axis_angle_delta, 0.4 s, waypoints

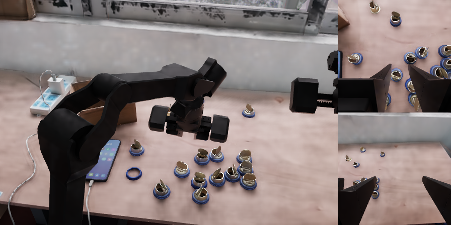R 350 -230 279, 77 0 -64, 0 -100 1, 85. L 402 57 110, 45 4 -89, -2 -100 -6, 30. Camera -197 -1 623, 79 14 -59, 18 -98 0

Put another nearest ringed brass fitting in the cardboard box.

right rotation: 0.58 -0.73 -0.36 0.1
left position: -12.9 -4.7 -3.3; rotation: 0.34 -0.12 -0.93 17.5; gripper: 3.1
